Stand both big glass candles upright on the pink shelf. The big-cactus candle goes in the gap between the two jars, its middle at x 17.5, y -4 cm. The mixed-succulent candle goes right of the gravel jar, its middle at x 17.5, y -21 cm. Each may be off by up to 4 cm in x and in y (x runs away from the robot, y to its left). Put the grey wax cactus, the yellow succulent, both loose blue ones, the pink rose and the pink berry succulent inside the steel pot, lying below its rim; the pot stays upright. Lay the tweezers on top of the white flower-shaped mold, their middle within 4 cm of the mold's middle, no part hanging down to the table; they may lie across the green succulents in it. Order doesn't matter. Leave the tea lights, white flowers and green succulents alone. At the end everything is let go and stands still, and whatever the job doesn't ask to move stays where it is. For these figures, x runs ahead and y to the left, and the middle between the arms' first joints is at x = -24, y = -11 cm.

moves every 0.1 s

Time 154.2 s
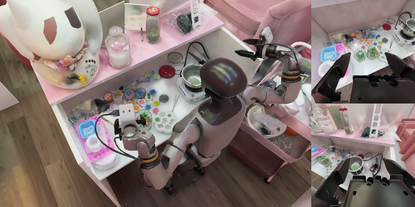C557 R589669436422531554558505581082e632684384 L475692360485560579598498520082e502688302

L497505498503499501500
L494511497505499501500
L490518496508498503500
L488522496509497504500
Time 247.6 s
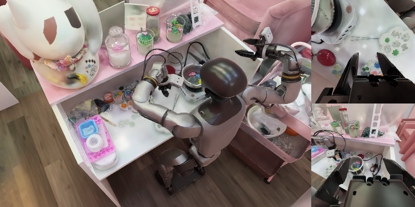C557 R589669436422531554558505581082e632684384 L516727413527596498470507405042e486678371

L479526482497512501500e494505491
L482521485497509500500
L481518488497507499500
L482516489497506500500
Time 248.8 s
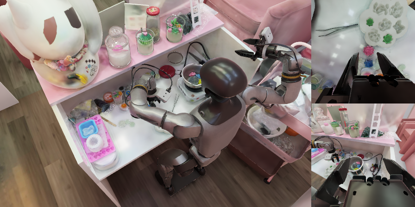C557 R589669436422531554558505581082e632684384 L503741403525596486452500412042e484682367

L495503497
L495503497499501499500
L495503496
L496502497
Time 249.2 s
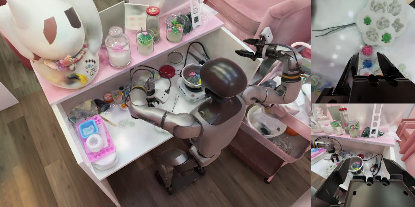C557 R589669436422531554558505581082e632684384 L501742402526595485450500413042e484682367

L498501498e501496502
L498500499e501496502
hold
hold
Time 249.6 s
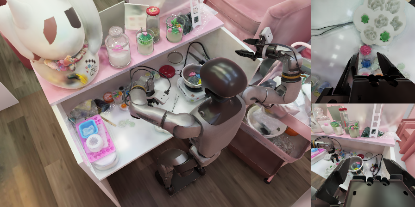C557 R589669436422531554558505581082e632684384 L501743401524596485449499414042e484681367

hold
hold
hold
hold
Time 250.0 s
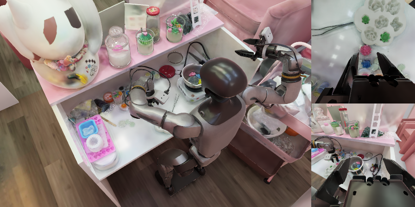C557 R589669436422531554558505581082e632684384 L501742401526595485451499413042e484681367

hold
hold
L501507501500500500510
L503512502500500500510
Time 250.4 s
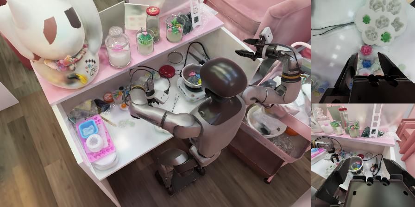C557 R589669436422531554558505581082e632684384 L501743402527595485451500413049e484682368

L504515502499500500505
L501511501
L499510500
L499509499
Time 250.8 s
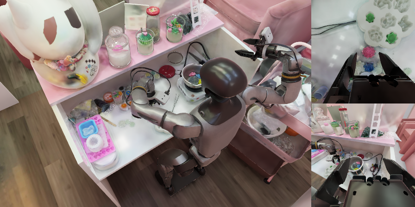C557 R589669436422531554558505581082e632684384 L502746403527595485452500412051e485684369

L499510498
L499509498
L499509498
L499509499
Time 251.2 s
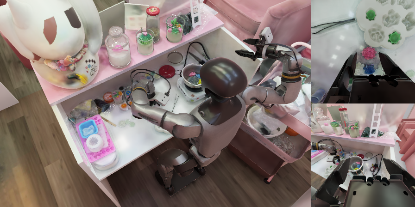C557 R589669436422531554558505581082e632684384 L502749403527595485452500412051e486685370

L499508499
L499506498
L499503498
L500503498
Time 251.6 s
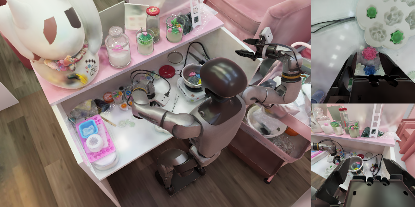C557 R589669436422531554558505581082e632684384 L502750403527595485452500412051e486686370

L500503498
L500503498
L500503498
L500503498
L499503498
L499503497
L499502498
L500501498
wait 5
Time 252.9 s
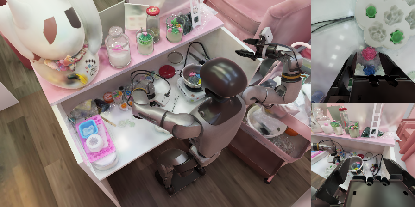C557 R589669436422531554558505581082e632684384 L502750402526595485452500413051e486686370

hold
hold
L500501500500500500460
L500500500500500500460
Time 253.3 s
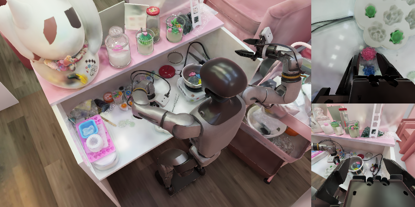C557 R589669436422531554558505581082e632684384 L502751402526595485451499413035e486686370

L500500500500500500462
L500500500500500500469
L500500500500500500469
L500500500500500500469
L500491500
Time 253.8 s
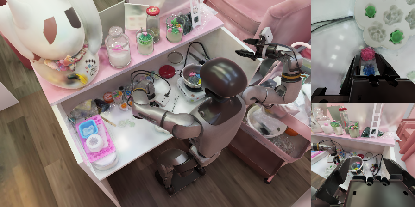C557 R589669436422531554558505581082e632684384 L502750402526595485451499413032e486686370

L500482501
L512470506501498499490
L526462511503496497490
L538458516504494496490
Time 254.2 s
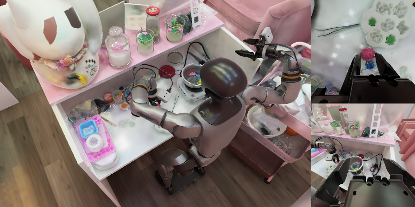C557 R589669436422531554558505581082e632684384 L505741404525596487454500411032e485680369

L544457519503492496490
L543455523503488496490
L541452527503486495490
L537450530502483494490
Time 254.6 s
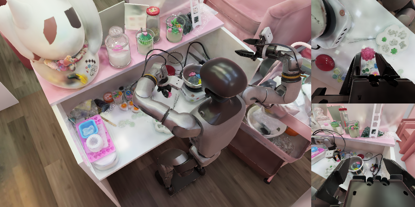C557 R589669436422531554558505581082e632684384 L518725413529596494465505406032e489672373

L536449533502482494490
L536452535502478493490
L538457536502477493490
L537474533501478493490
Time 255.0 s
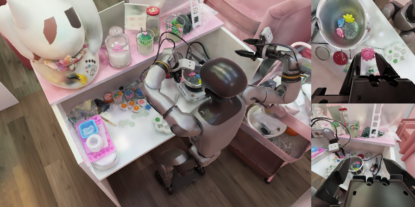C557 R589669436422531554558505581082e632684384 L529712423532595502484508402032e497665380

L535488531501480494490
L530497526501482495490
L527507524501483497490
L523514520501484497490
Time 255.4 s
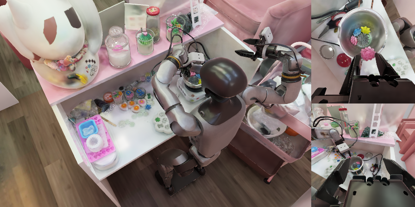C557 R589669436422531554558505581082e632684384 L542713433534593510507508401032e507666387

L519516517500486497490
L515514514500488498490
L510507510500492498490
L503507506500496498490
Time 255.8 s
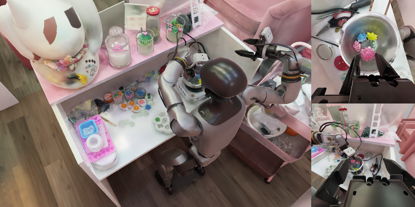C557 R589669436422531554558505581082e632684384 L547718436534593513518507402032e513670390

L498508504
L499510503
L498509503
L498507502
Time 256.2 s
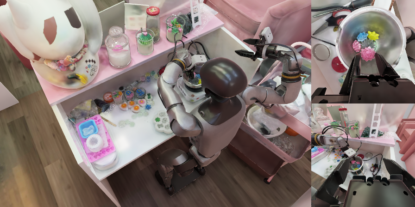C557 R589669436422531554558505581082e632684384 L546721437536592513519506402032e512672390

L497506502
L497506502
L497506502
L498506502
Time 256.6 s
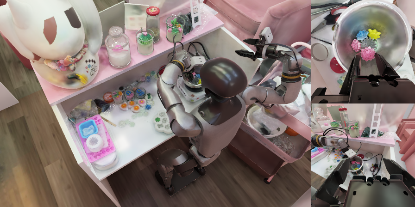C557 R589669436422531554558505581082e632684384 L546724437536592513519506402032e512673390

L498503502
L499501502
L499499502
L499499502
L499499502
L499499502
L499499502
L499499502
L499499502
L499499502
L499499502
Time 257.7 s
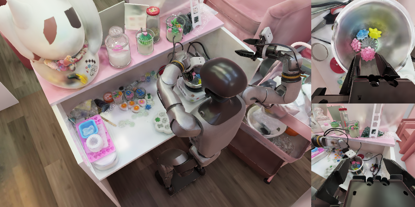C557 R589669436422531554558505581082e632684384 L546724437536592513519506402032e512674390

hold
hold
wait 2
L501500500501500500514
L501500500501500500512
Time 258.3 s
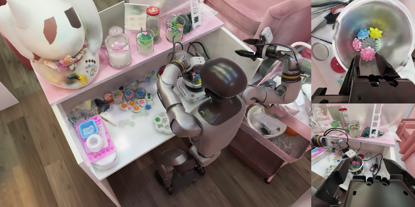C557 R589669436422531554558505581082e632684384 L545724437535592514519507402037e512674390

L500500500500500500510
hold
hold
hold
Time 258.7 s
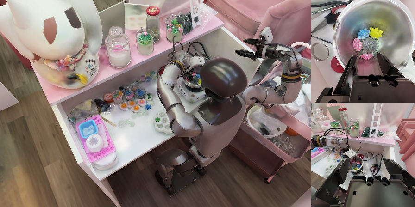C557 R589669436422531554558505581082e632684384 L545724437535592514520507402042e512674390

L502490500
L504480499
L503467498500498499500
L502461496500496497500
